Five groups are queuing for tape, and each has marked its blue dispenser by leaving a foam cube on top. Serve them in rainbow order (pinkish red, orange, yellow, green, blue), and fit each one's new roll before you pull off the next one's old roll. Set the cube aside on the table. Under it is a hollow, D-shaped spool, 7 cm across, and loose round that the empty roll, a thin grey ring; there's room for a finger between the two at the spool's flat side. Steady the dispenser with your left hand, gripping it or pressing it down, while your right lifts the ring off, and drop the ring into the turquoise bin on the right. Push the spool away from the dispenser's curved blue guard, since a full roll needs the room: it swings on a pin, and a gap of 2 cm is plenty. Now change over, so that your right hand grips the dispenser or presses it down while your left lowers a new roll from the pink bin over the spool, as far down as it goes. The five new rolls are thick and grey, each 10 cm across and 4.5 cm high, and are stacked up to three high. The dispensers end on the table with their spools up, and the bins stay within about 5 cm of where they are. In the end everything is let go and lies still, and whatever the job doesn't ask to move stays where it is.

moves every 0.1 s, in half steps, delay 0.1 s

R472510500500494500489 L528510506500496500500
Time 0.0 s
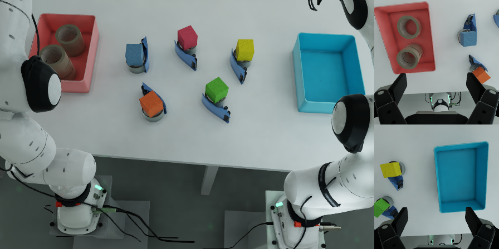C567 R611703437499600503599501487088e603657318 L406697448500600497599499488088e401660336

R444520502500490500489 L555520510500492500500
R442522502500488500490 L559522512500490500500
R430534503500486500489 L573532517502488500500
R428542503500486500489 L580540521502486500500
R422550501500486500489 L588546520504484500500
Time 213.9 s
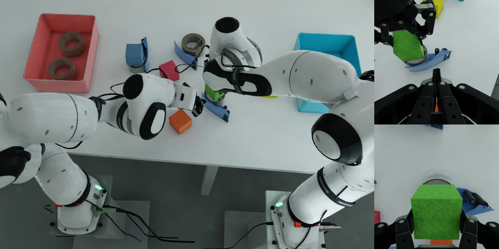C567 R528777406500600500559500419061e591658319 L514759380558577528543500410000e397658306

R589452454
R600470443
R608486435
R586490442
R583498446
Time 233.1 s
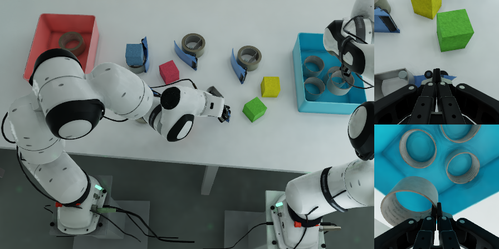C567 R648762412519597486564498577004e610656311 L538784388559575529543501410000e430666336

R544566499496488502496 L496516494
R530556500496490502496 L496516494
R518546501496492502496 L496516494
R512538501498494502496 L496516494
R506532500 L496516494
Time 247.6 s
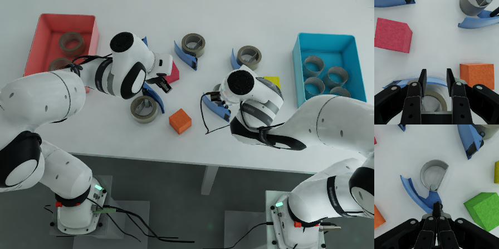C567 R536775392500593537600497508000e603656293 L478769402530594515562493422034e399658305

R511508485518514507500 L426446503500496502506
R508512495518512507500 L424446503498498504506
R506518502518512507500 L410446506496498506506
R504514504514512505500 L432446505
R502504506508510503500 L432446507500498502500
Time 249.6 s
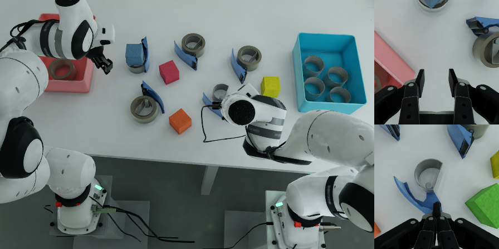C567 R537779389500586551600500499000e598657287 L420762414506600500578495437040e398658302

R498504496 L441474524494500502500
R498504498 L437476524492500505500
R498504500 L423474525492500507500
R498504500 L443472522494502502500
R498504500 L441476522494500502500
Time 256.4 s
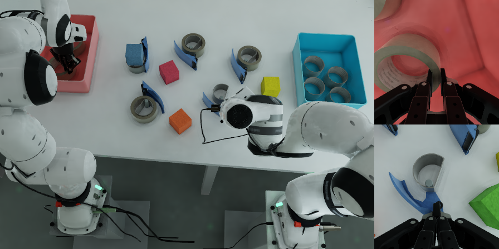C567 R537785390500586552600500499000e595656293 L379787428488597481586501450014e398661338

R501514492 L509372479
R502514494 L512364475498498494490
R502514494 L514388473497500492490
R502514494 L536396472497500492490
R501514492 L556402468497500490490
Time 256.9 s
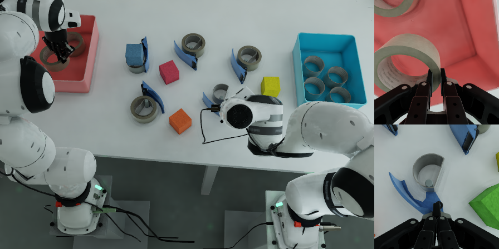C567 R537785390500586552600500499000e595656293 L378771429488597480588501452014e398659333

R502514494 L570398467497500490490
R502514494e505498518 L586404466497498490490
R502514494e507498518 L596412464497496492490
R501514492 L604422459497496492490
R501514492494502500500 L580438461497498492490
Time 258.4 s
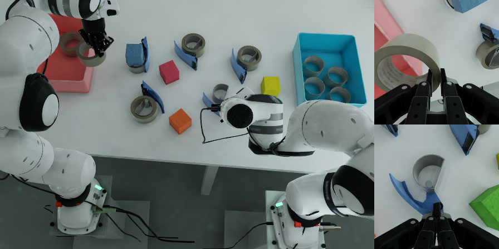C567 R537785390500586552600501499000e596656294 L419755425495597478589494455014e403658326

R503514490 L593458456495496492490
R503514490 L573460459496496494490
R503514490 L575462459496498494490
R503514490 L580464461496496494490
R501514490 L594466462496496494490
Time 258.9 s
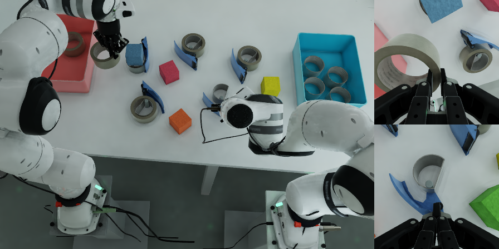C567 R537785390500586552600501499000e596656294 L433754423497597478590493456014e404658326

R503514490 L574468465496498494490
R503514490 L578472469494498494490
R503514490 L582476470494498494490
R503514490 L594478472494496494490
R503514490 L576478473494498496490
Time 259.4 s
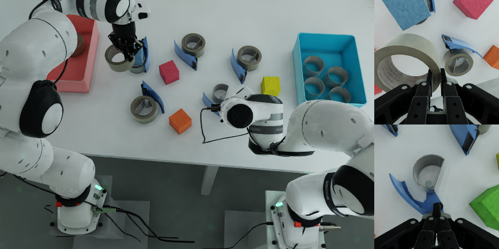C567 R537785390500586552600501499000e596656294 L448753420500597477590491458014e406658326

R503514490 L580480475494498494490
R501514490 L584480474496498494490
R503514490 L594480474496496494490
R503514490 L577480477496498494490
R503514490 L581480479496498494490
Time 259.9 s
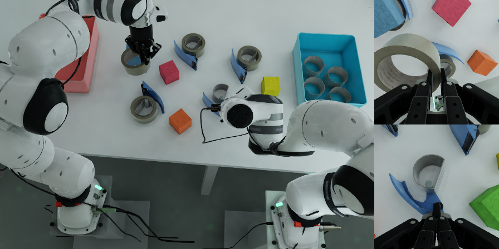C567 R537785390500586552600501499000e596656294 L462754417501597476591489459014e409659330

R503514490e511498519 L585482480496498494490
R503514490e513498519 L597482480497496492490
R501514490 L579482481498498494490
R503514490 L581482479498498494490
R503514490 L583482478496498494490
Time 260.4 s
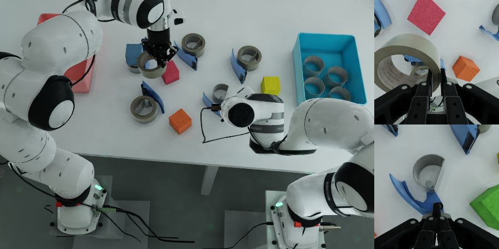C567 R537785390499586551600502499000e597656295 L477756415503597475591488461014e412661335

R503514490 L595482478495496492490
R503514490 L577482479496498494490
R503514490 L581484479496498494490
R503514490 L585484478496498494490
R503514490 L597484478495498492490
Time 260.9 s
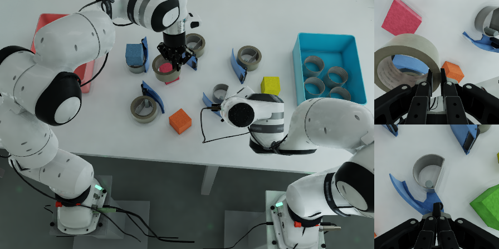C567 R537785390499586551600502499000e597656296 L490758413504597475592486462014e416663339

R503514490 L577480479495498492490
R503514490 L579482479495498492490
R503514490 L583484480496498494490
R503514490 L595484478496496494490
R503514490 L577482481496498494490
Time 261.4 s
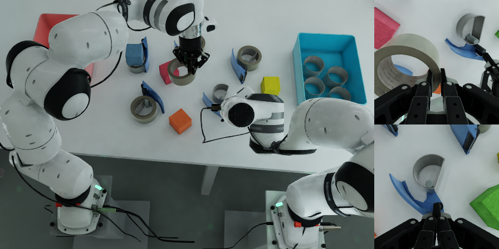C567 R537785390499586551600502499000e597656296 L505760411507596474592484464014e420666345

R503514490 L579484481496498494490
R503514490 L581486485496498494490
R503514490 L591486482498498494490
R503514490 L573482485
R503514490 L575486485
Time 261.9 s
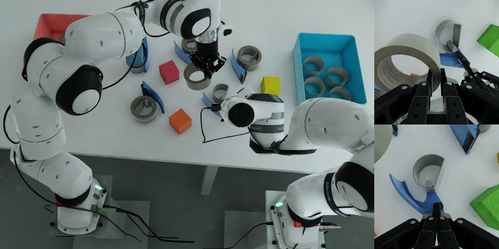C567 R537785390499586551600502499000e597656296 L520764409510596473592481466014e426670350

R503514490 L577490487498500496490
R503514490 L581492489
R503514490 L566490492
R503514490 L556494494502500498490
R503514490 L546494497
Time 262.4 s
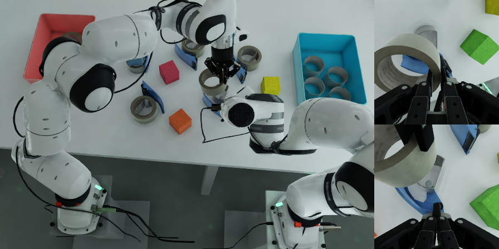C567 R537785390499586551600502499000e597656296 L534768406512595471592478468014e432676355

R503514490 L538492497
R503514490 L532490496
R503514490 L526484498
R503514490 L516482499
R503514490 L508482501
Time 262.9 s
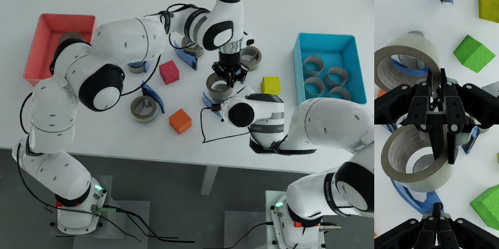C567 R537785390499586551600502499000e597656296 L540773406513595471592478469014e436679358

R503514490 L502482502
R503514490e509498515 L500484500
R503514490e509498517 L500484500
R503514490 L500484498
R503514490 L498480498
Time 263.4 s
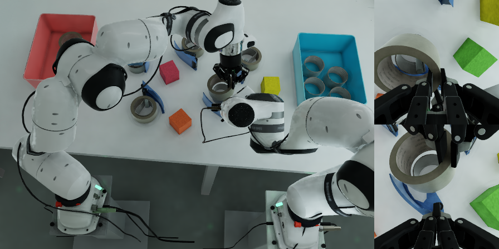C567 R537785390499586551600502499000e598656296 L541776406513595471592477469014e437681359

R503514490 L498474498
R503514490 L496470496
R503514490 L496468496
R503514490 L496466496
R503514490 L496466496
R503514490 L496468496
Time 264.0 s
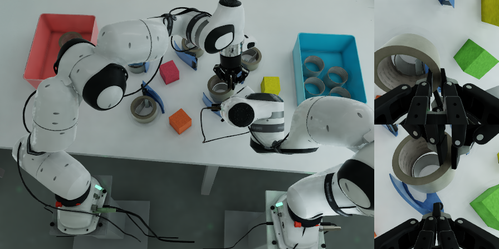C567 R537785390499586551600502499000e598656297 L542777406513595471592477469014e438681359

R503514490 L492472497
R503514490 L490478497
R503514490 L488486497
R503514490 L490496495
R503514490 L492502497
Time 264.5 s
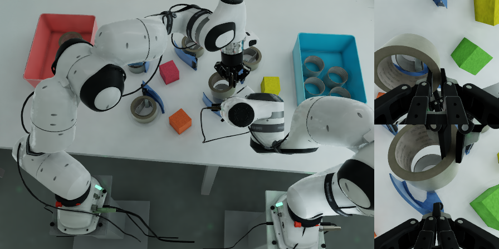C567 R537785390499586551600502499000e598656297 L542772406513595473592478467014e437680358

R503514490 L494506498
R503514490 L496506500
R503514490 L496506500
R503514490 L498504500
R503514490
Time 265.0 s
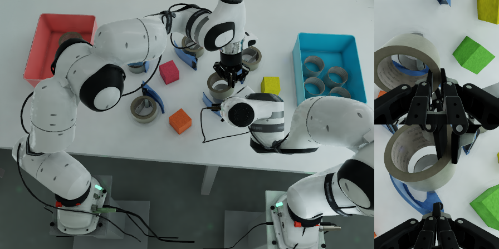C567 R537785390499586551600502499000e598656297 L541773406512595472592478467014e437680358

R503514490
R503514490
R503514490
R503514490 L502500498498504498490
R503514490 L500502496498508498490
R503514490 L500508498498508498490
R503514490 L500514498498506498490
R503514490 L500520500
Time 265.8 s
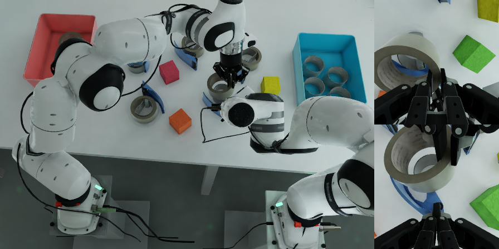C567 R537785390499586551600502499000e598656297 L540773405512595472592478467014e437680358

R503514490 L502522500
R503514490 L508522501
R503514490 L512520503
R503514490 L516518503502504496490
R503514490 L520518503502504496490
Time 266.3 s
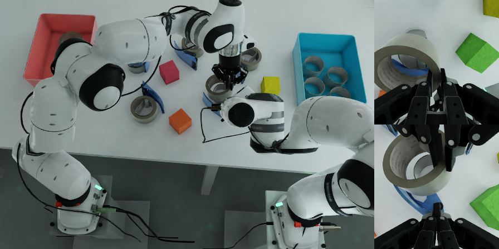C567 R537785390499586551600502499000e598656297 L539775404511595471592479467014e437680358

R503514490 L522516503502504496490
R503514490 L524516504
R503514490 L522516507
R503514490 L520514507
R503514490 L519514509
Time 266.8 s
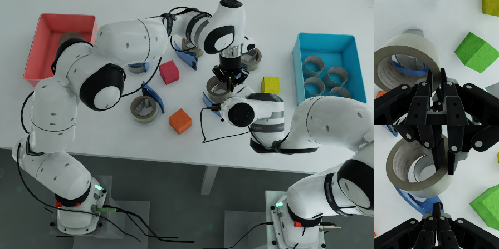C567 R537785390499586551600502499000e598656297 L540776403511595470592479466014e437680358

R503514490 L519512509
R503514490 L521516509
R503514490 L521518509
R503514490 L520520507502504500490
R503514490 L518520505
R503514490 L520520503502502502490
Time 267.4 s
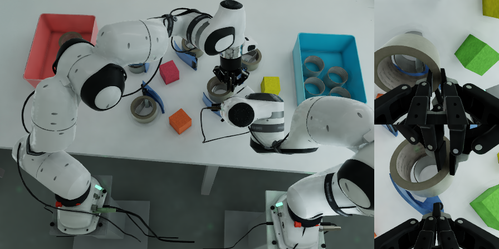C567 R537785390499586551600502499000e598656297 L541777404511595471592479466014e437681359

R503514490 L520522503
R503514490 L518522503
R503514490 L516520503
R503514490 L516520503
R503514490 L516520503
R503514490 L516520503
